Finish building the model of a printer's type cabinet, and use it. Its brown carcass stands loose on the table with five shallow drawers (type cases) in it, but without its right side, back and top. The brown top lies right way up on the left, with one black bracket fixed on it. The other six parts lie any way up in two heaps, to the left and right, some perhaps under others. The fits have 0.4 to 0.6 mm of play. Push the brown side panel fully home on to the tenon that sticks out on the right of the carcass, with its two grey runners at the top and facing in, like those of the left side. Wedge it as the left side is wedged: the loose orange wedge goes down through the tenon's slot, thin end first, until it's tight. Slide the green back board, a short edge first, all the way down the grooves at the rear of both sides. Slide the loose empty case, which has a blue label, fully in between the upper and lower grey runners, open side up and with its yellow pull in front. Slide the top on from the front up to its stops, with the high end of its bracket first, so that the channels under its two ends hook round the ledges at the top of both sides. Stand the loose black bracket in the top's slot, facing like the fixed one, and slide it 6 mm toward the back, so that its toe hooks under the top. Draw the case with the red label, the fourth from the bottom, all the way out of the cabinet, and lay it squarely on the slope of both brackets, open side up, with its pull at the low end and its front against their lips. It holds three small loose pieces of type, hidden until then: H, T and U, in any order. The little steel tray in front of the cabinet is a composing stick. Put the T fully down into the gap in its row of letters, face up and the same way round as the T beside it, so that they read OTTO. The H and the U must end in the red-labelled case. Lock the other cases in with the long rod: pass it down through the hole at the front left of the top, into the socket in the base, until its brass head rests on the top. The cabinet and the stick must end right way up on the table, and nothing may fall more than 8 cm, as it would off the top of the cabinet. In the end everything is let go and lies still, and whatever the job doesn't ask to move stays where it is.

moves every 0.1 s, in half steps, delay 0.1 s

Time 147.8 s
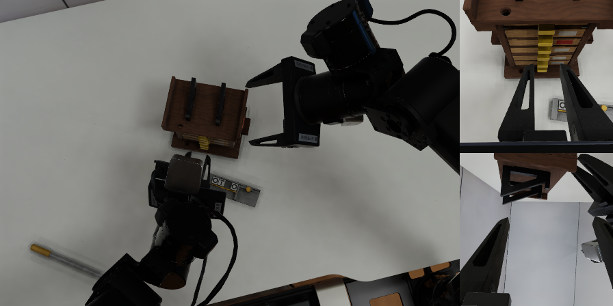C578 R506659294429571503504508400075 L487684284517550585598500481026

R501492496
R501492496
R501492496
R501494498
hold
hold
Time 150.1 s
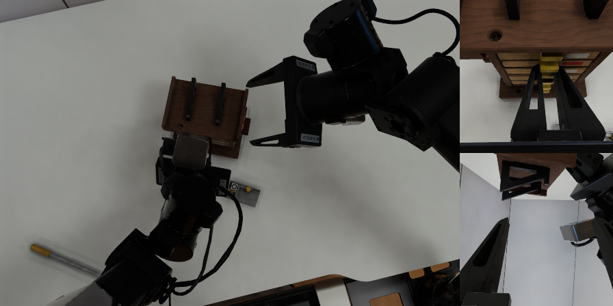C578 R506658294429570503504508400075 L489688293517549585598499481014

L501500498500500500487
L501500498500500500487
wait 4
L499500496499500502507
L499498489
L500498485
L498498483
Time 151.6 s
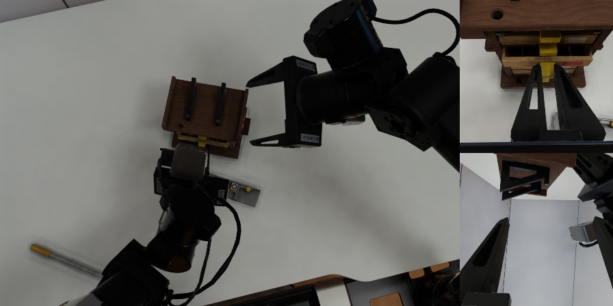C578 R506658294429570503504508400075 L488688289516549585598500481014

L499498487
L500498485
L498498483
L498498485
L498498485
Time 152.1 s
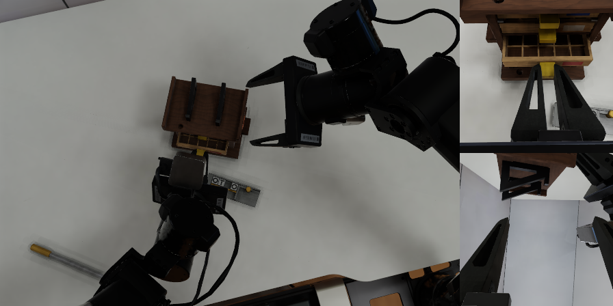C578 R506658294429570503504508400075 L488688286516549585598500481014

L498498485
L499498487
L499498487
L498498485
L498498485
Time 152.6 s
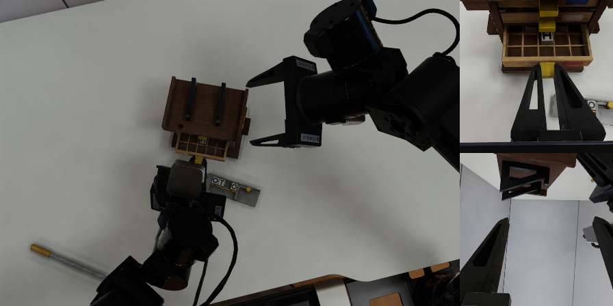C578 R506658294429570503504508400075 L487688283516549585598500481014

L498498485
L498498485
L499498487
L499498487
L498498485
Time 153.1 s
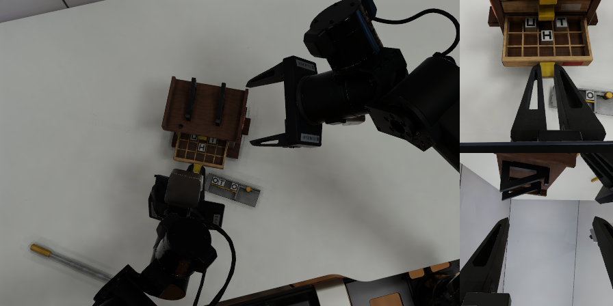C578 R506658294429570503504508400075 L487688281516549585598500481014

L498496485
L497494487
L498494485
L499496487
L499496487
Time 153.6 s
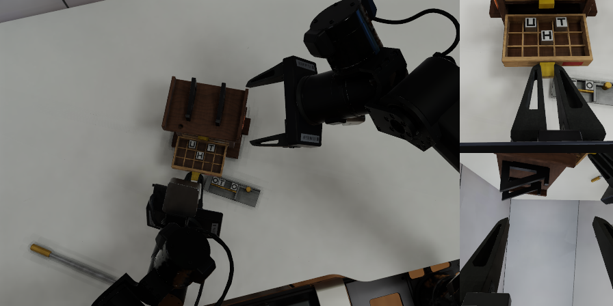C578 R506658294429570503504508400075 L486689277516550585598500481014

L497496487
L497496487
L500496492
L501496496
hold
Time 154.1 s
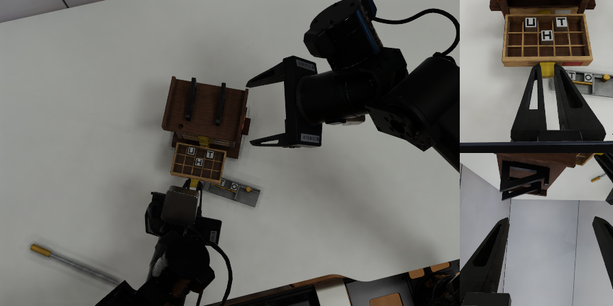C578 R506658294429570503504508400075 L486689275516550585598500481014

hold
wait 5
L500488485503502497490
L501476471507502496490
L501458465514502493490
L500446467518504488490
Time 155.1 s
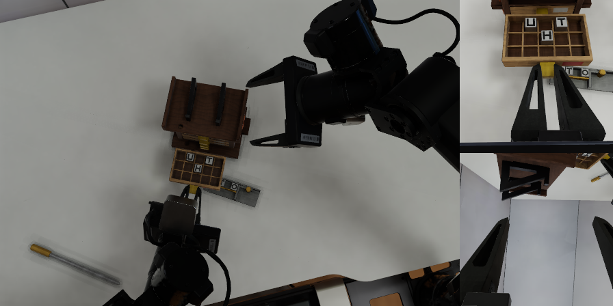C578 R506658294429570503504508400075 L485686272517547586598500481014

L495434488522504487490
L492424508524504486490
L494428531524500488490
L495438544521500489490
L499448558522498495490
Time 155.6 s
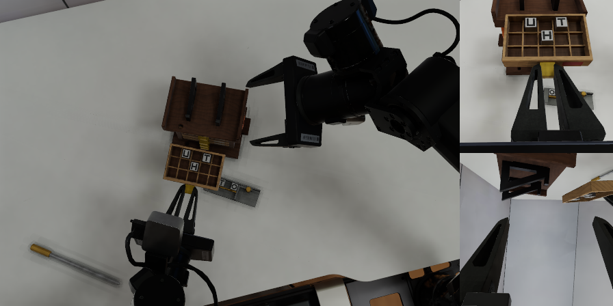C578 R506658294429570503504508400075 L485672272523529593597494477014

L501456566523494500490
L510474575520494501490
L512494573518496503490
L513508563513496505490
L512526549507496506490
